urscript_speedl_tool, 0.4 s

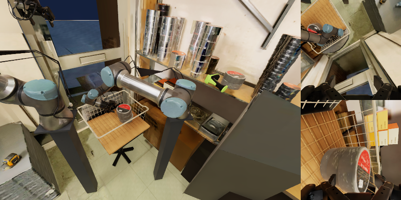R -257 872 938, 84 50 20, 49 -87 11, 88. L -603 162 835, -11 89 44, -98 -3 -20, 88. Camera 482, 6 61 79, 100 -10 0

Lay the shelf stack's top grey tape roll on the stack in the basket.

speedl(in_tool([-0.002, 0.111, -0.152, 0.00, 0.00, 0.00]), a=5) # right
rq_move(0) # right
speedl(in_tool([0.000, 0.000, 0.000, 0.00, 0.00, 0.00]), a=5) # left
rq_move(0) # left
